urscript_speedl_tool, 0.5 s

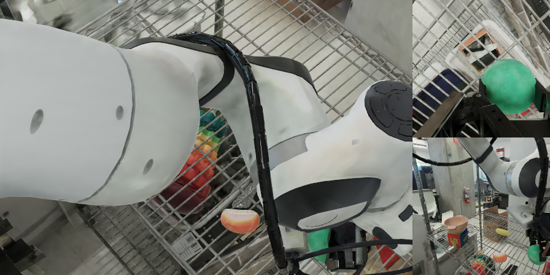R 178 781 286, 0 100 0, 2 0 100, 54. Camera 842, 0 86 50, 100 0 0

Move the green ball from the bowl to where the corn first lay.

speedl(in_tool([0.000, 0.000, 0.020, 0.00, 0.00, 0.00]), a=5)
rq_move(216)
